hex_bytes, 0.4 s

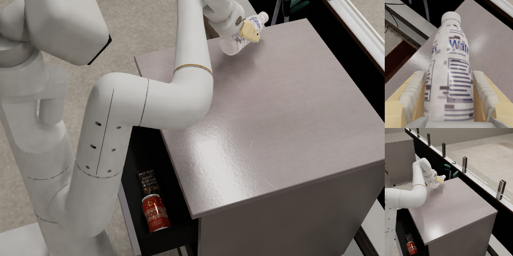R 156 945 1109, 49 79 37, 78 -21 -59, 68. Camera 1018, 0 78 62, 100 0 0

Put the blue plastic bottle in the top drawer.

73478D74D89080279AA9D
